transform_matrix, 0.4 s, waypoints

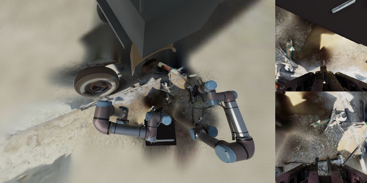R 372 -255 301, 0 1 -100, 100 -3 0, 24. L 193 115 263, 35 13 -93, -47 88 -5, 2. Camera 90 299 1480, 22 1 -97, 5 -100 0
right matrix: 0.031 1.000 -0.004 0.372 0.999 -0.031 0.005 -0.255 0.005 -0.004 -1.000 0.301; gripper: 0.024
left matrix: -0.809 -0.475 0.346 0.193 -0.458 0.879 0.135 0.115 -0.368 -0.049 -0.929 0.263; gripper: 0.002

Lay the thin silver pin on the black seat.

right matrix: 0.027 1.000 0.003 0.372 1.000 -0.027 0.005 -0.255 0.005 0.002 -1.000 0.301
left matrix: -0.750 -0.575 0.328 0.063 -0.530 0.818 0.224 0.024 -0.397 -0.006 -0.918 0.250; gripper: 0.000
